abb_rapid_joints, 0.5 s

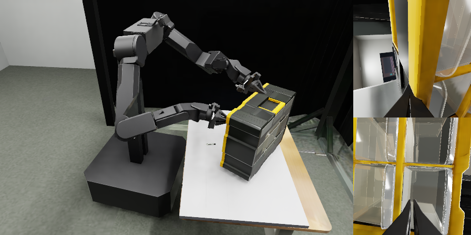R joints -9 36 22 -110 50 18 32, 599 -263 238, 99 -3 -11, 11 2 99, 3. L joints 56 -4 -53 77 -31 -36 -35, 733 -85 309, 86 -38 -34, -31 13 -94, 0. Torso joints 116. Base. Camera 611 -1217 888, -22 80 -56, 96 27 0
T_ROB_R: MoveAbsJ [-9.4,36.2,22.2,-109.8,49.9,18.1,32.0], vmax, fine, tool0;
T_ROB_R: g_MoveTo 3.2;
T_ROB_L: MoveAbsJ [56.2,-4.0,-53.0,76.6,-31.3,-35.8,-34.9], vmax, fine, tool0;
T_ROB_L: g_MoveTo 0.0;
Set_torso [116.1];
Set_base [0.0,0.0,0.0];

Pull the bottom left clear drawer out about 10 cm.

T_ROB_R: MoveAbsJ [-7.7,29.1,28.5,-107.9,60.0,10.7,33.6], vmax, fine, tool0;
T_ROB_R: g_MoveTo 22.6;
T_ROB_L: MoveAbsJ [54.7,-4.4,-54.0,76.1,-30.8,-37.2,-34.9], vmax, fine, tool0;
Set_base [0.0,-0.1,0.0];
